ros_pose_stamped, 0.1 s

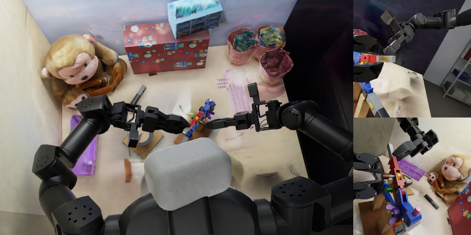R 365 -119 201, 10 91 -40, 46 -40 -79, 13. L 355 -40 234, -23 -94 -26, -37 33 -87, 14. Camera 6 15 1266, 35 -2 -93, -10 -99 -2
right_pose: {position: {x: 0.3650, y: -0.1188, z: 0.2010}, orientation: {x: -0.818, y: -0.170, z: -0.171, w: 0.521}}
right_gripper: {position: 0.0132}
left_pose: {position: {x: 0.3550, y: -0.0401, z: 0.2340}, orientation: {x: 0.083, y: -0.789, z: 0.573, w: 0.205}}
left_gripper: {position: 0.0138}

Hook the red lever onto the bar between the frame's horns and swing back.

right_pose: {position: {x: 0.3681, y: -0.1159, z: 0.2020}, orientation: {x: -0.818, y: -0.171, z: -0.173, w: 0.522}}
right_gripper: {position: 0.0000}
left_pose: {position: {x: 0.3548, y: -0.0401, z: 0.2342}, orientation: {x: 0.083, y: -0.789, z: 0.573, w: 0.205}}
left_gripper: {position: 0.0000}
